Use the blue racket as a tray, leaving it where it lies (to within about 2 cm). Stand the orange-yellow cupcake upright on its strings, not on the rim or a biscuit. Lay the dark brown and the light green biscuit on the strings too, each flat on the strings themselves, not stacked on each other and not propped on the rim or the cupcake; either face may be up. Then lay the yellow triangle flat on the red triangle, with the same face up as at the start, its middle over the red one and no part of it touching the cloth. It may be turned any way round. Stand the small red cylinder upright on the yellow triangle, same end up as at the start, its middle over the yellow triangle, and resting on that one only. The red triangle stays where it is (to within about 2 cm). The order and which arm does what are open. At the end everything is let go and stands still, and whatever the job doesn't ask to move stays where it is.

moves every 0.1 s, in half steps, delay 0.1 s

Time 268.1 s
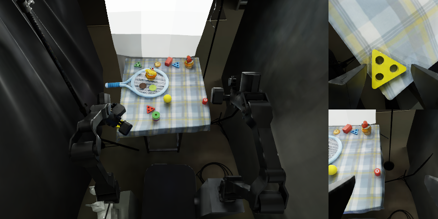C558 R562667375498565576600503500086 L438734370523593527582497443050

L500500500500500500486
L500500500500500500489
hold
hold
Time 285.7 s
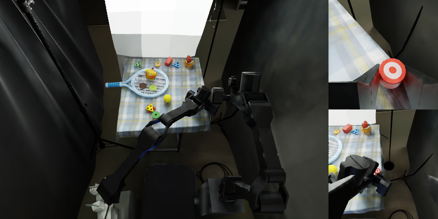C558 R562667375498565576600503500086 L554734410544564563582499443023

L500466500
L480446497500490500490
L462430495500480500490
L445430493500476500490
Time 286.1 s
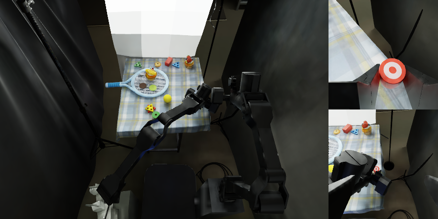C558 R562667375498565576600503500086 L552726410542564564584500446023

L436434494500474500490
L427442491500474500490
L420442491500474500490
L449466495500486500490
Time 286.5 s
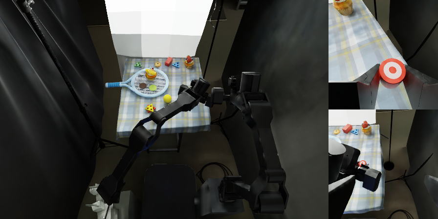C558 R562667375498565576600503500086 L540712408529564571592500462023

L482488498
hold
hold
hold
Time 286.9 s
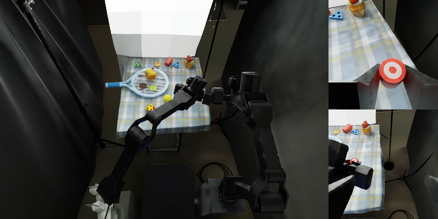C558 R562667375498565576600503500086 L535709408526564572594500466023

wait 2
L496502501
L478506504500496500490
L451514511500490500490
L429516512500486500490
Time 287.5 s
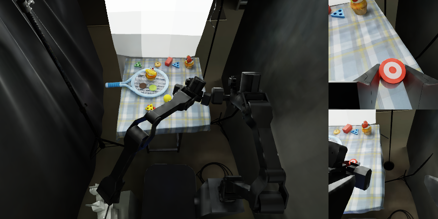C558 R562667375498565576600503500086 L532710408525564573594501467023

L409522511500482500490
L395526505500480500490
L383530498500478500490
L376534489500478500490
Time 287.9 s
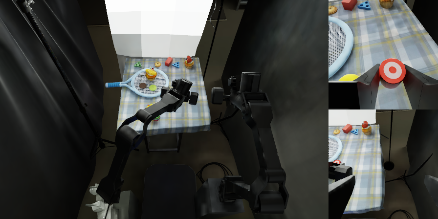C558 R562667375498565576600503500086 L514715410516564575598501479023

L374534480500478500490
L380534474500478500490
L388530468502480499490
L403528464502482499490
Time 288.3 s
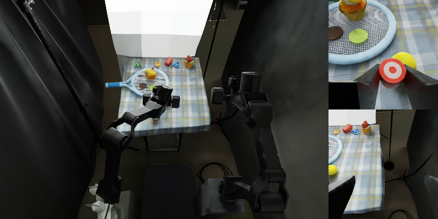C558 R562667375498565576600503500086 L489721405504564577600501494023

L418524465500484500490
L440516472500488500490
L465508483500494500490
L485502493
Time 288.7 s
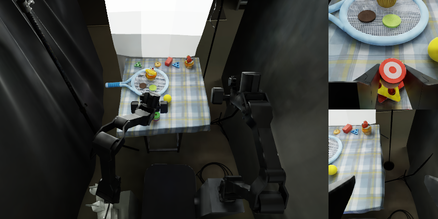C558 R562667375498565576600503500086 L475725399497564577600501504023

hold
hold
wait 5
L500504500
L500508500
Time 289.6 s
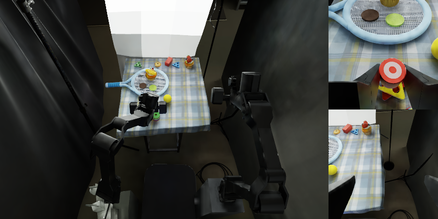C558 R562667375498565576600503500086 L474725398496563577600501504023

L502510499
L500508500
L500508500
L500510500
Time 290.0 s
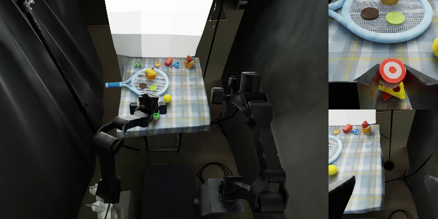C558 R562667375498565576600503500086 L474726398496563577600500504023

L500510500
L500510500
L500508500
L500510500
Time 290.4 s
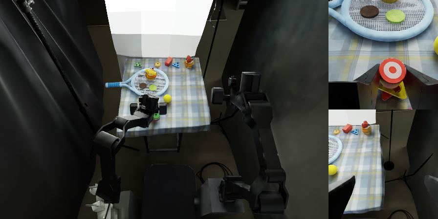C558 R562667375498565576600503500086 L474727398496563577600500504023

L500510500
L500510500
L499510498
L499510498
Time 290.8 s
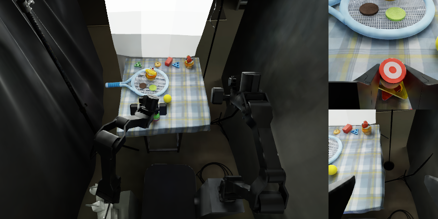C558 R562667375498565576600503500086 L474729398496563577600500504023

L500510500
L500512500
L500500500
L500500500
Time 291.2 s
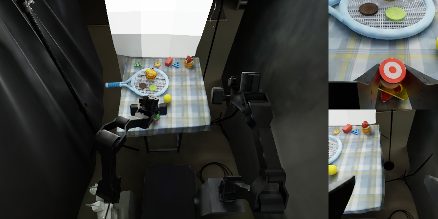C558 R562667375498565576600503500086 L474729399497562578600500504023

hold
hold
hold
L500502500500500500530
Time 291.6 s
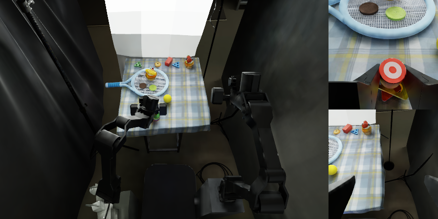C558 R562667375498565576600503500086 L474729399496563578600500504023

L500502500500500500530
L499502498500500500521
hold
L500486500
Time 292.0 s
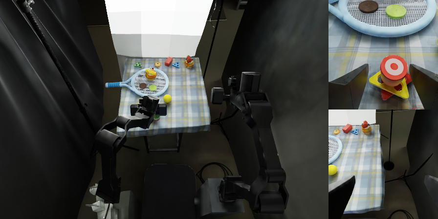C558 R562667375498565576600503500086 L474730398496563577600501504052

L500474500
L500460500
L501452502
L495434484
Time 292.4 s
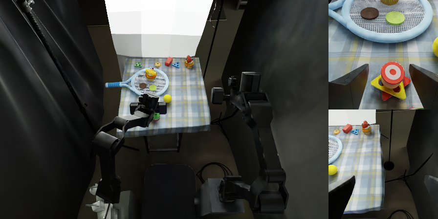C558 R562667375498565576600503500086 L474725398496563577600500504052

L490420465
L485424452
L483436446
L490466465
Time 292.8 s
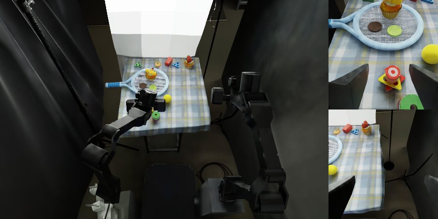C558 R562667375498565576600503500086 L472710392497563578600500504052

L496488488
hold
hold
hold
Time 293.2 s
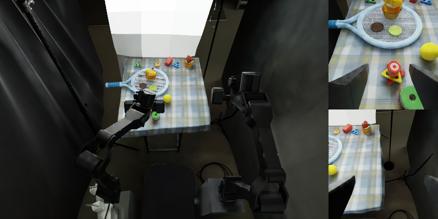C558 R562667375498565576600503500086 L471707389497563577600501504052

hold
hold
hold
hold
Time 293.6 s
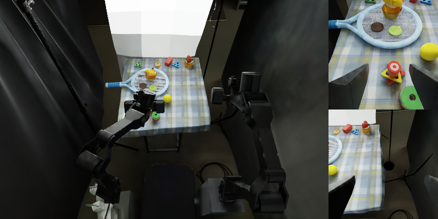C558 R562667375498565576600503500086 L471707389497563578600500504052

hold
hold
hold
hold
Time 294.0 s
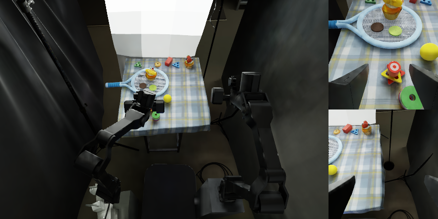C558 R562667375498565576600503500086 L471707389497563578600500504052

hold
hold
hold
hold
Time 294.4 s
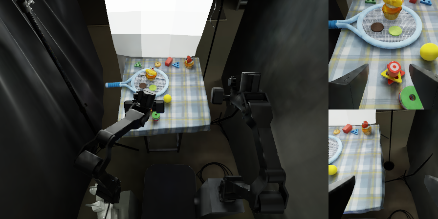C558 R562667375498565576600503500086 L471707389497563578600500504052

done
